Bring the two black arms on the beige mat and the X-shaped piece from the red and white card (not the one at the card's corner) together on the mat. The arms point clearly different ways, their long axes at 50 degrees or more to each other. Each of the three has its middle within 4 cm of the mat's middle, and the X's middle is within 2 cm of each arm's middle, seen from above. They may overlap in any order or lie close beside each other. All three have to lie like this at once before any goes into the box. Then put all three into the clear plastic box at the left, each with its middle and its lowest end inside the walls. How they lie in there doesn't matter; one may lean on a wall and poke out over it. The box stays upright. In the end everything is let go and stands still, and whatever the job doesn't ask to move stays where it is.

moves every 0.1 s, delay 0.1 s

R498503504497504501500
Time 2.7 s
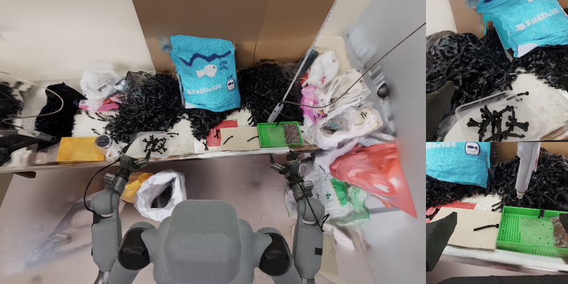C566 R589749353474530592596502527101e597753198 L421743356526530592596501472101e413755200

R496507508495507503500
R487510516492512506490e513507521
R485517523487519508490e545492535
R476519526484520508485
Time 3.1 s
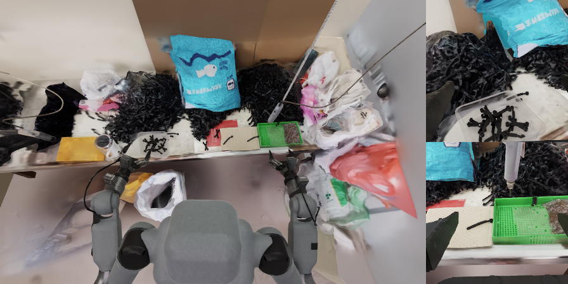C566 R589754357487538592599510510096e599756204 L421743356526530592596501472101e413755200

R476526527481523509490e549507594
R475532529477527511486e523527623
R473536531474530511490e494538644
R471538533471532511486e553457671
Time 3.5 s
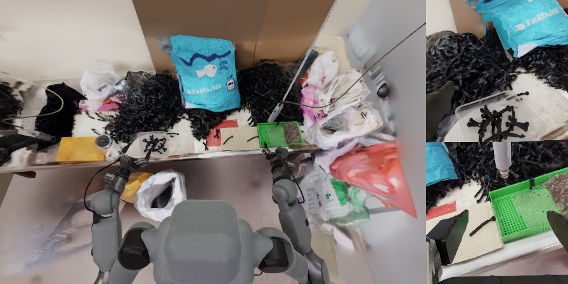C566 R584759366504552586596522482079e612756228 L421743356526530592596501472101e413755200

R466538536469532512490e586358695
R484545527465535508486e567317688
R513557518459544506490e533303669
R542563515455554503486e503321647
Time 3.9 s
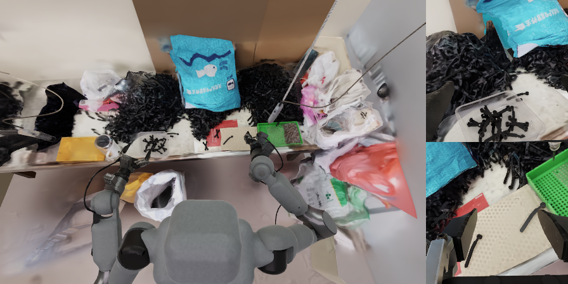C566 R556764379498567575587537469063e621744272 L421743356526530592596501472101e413755200

R565560518454561501490e480341628
R576546523459562498488e466370603
R571526529467556496492e457404579
R554504531482539495493e465444547
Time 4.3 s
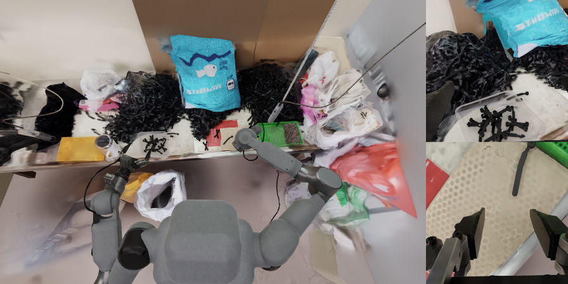C566 R556786382516594531561515422048e617713306 L421743356526530592596501472101e413755200

R527497525495518498500
R508504506497506500500
R502503501
hold
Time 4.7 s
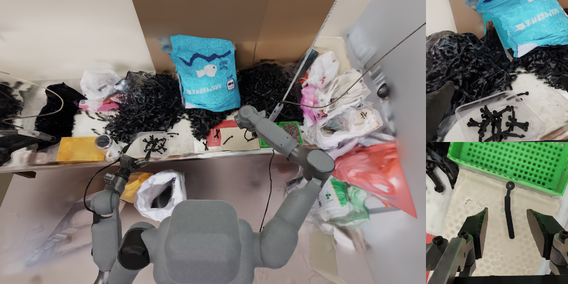C566 R565786390524596515539505408043e608701317 L421743356526530592596501472101e413755200

hold
hold
R501503500501500498500
R503507500502499495500
R504513499503498492494
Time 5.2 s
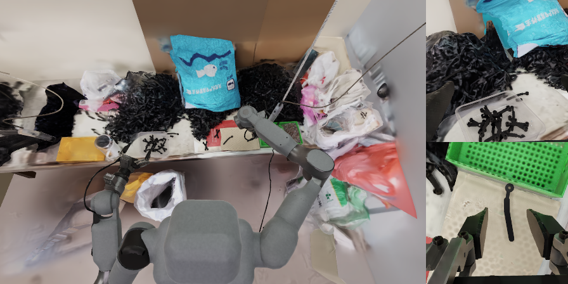C566 R566786390527595516538505408043e607701317 L421743356526530592596501472101e413755200

R504518498504498490494
R503520496502498493490
R501519496500499498492
R501514499500500500495
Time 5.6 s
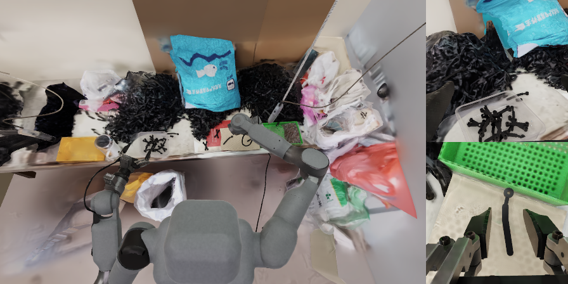C566 R567793390536591521541505409034e605703319 L421743356526530592596501472101e413755200

R501511499
R501507499
R500505499
R500503499500500499494
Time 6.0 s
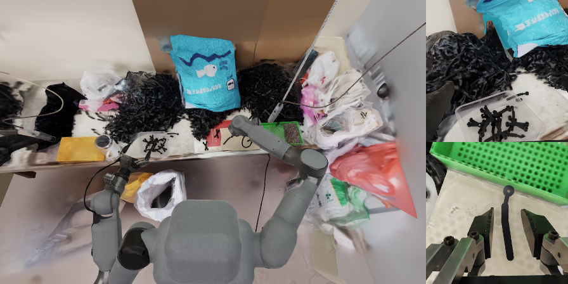C566 R567796390536591521541505409031e605704319 L421743356526530592596501472101e413755200

R500503499500500499494
R500503499500500500489
R501502499500500500489
R500502499500500500489
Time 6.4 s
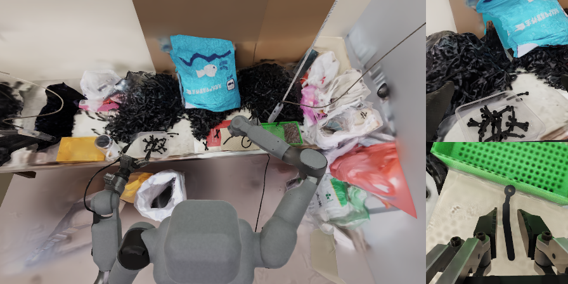C566 R567796390536591522541505409022e604704319 L421743356526530592596501472101e413755200

R501502499500500500490
R501501499500500500492
R501501499500500500493
R500500499500500500494
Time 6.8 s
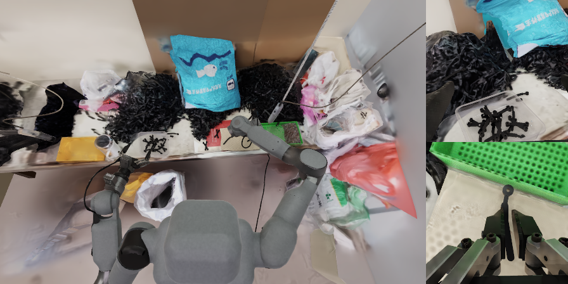C566 R567796390536591522541505409012e604705319 L421743356526530592596501472101e413755200

R500500500500500500495
R500500500500500500495
R500500500500500500504
hold
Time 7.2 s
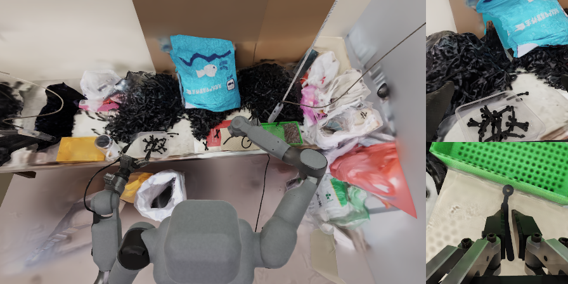C566 R567796390536591522541506409012e605705319 L421743356526530592596501472101e413755200

hold
hold
R500493500500497500490
R499485500500495500490
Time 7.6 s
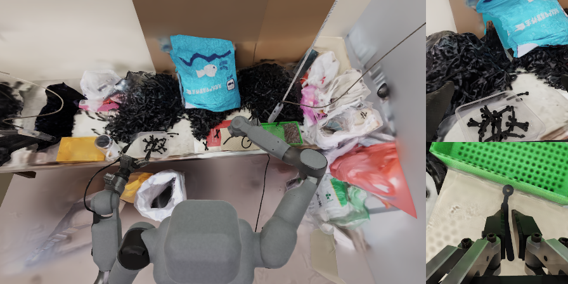C566 R567796390536591522542505409012e605704319 L421743356526530592596501472101e413755200

R486480503500484500490
R472478507501474500490
R462486508501470500490
R458494508501468501490
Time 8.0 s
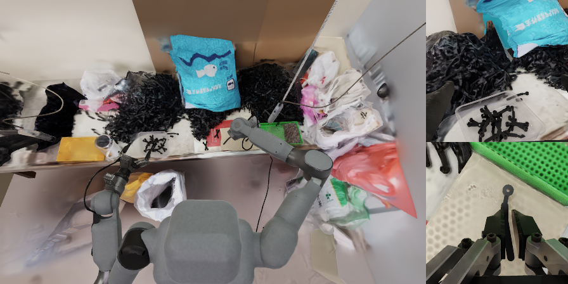C566 R561791390529591530565504424012e608701317 L421743356526530592596501472101e413755200

R462499506501472501490
R470501505501478500490
R482506504500485500490
R491510503500490500490
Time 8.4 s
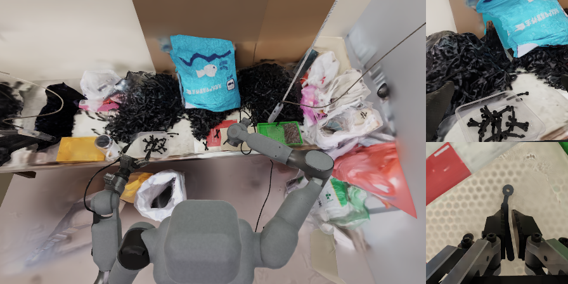C566 R548792391515591538588505453012e608701317 L421743356526530592596501472101e413755200

R497510502501495500490
R500509500
R501504501500500500517
R499500502500500500517
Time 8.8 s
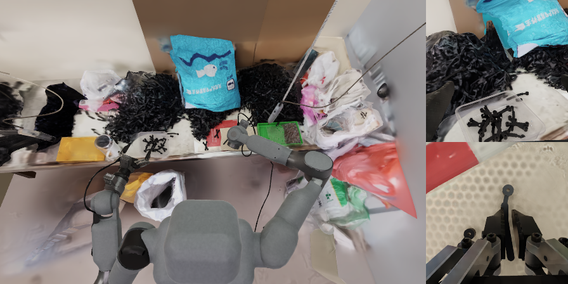C566 R547796391513591539591505459013e608702316 L421743356526530592596501472101e413755200

R499498503501500500513
R499498502
R499498502
R498498502
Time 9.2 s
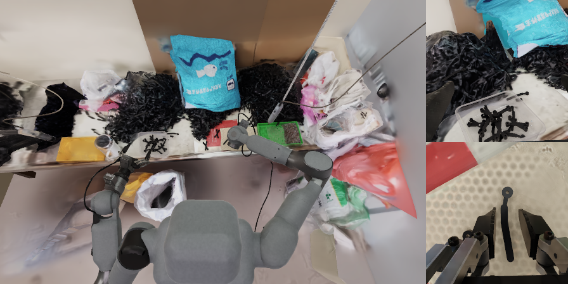C566 R547796392513591540591505459026e609701316 L421743356526530592596501472101e412755200

R499499501
R499499501
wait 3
R500490500 L510503502498501501500
R500481500 L520506505497503502500
R507467495502496500500 L542510510494506504491e466489520
R516459490504493500500 L557516514491508506491e454488535
R526465481509484501509 L571518514490511507487
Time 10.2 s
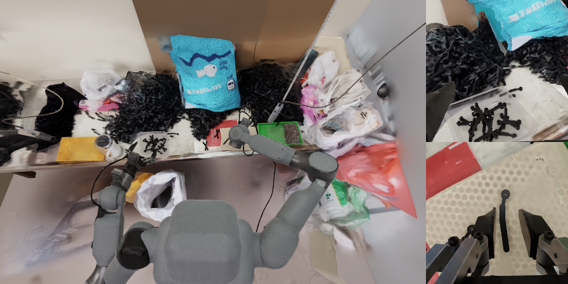C566 R549787390511590542593506462026e613698312 L431747360528538588595503469097e403752207

R529474475513476502509 L572518515490510506492
R535485464511475501512 L572520514490511507488
R532486464511475501508 L570522513489511508492e455457606
R533485466512475501511 L567522515489510508488e478463613
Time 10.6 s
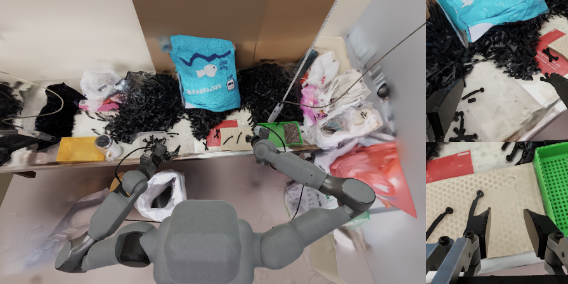C566 R563777382492581558599511498038e634694283 L459755367536553577590504456083e379740237

R536486466512476501507 L568522517490510509492e498465617
R537487466511476502511 L571523520489511510488e513459623
R538487468511476502508 L575525522488511511491e530455624
R539488473511480501509 L578526525488512512488e546452622
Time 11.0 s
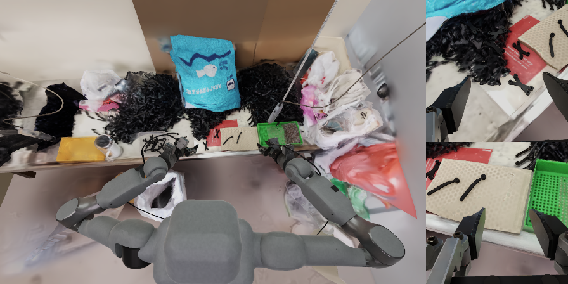C566 R576770369465568564591511539050e643694247 L484763372540566564584502445070e377729275

R539490477510483500506 L577525526489512513491e558449611
R528495484506489500505e496492479 L566525528491510512488e564452588
R521497492504494500500e498492492 L557526528491508510492
R510500496501497500500 L545531526491506508490
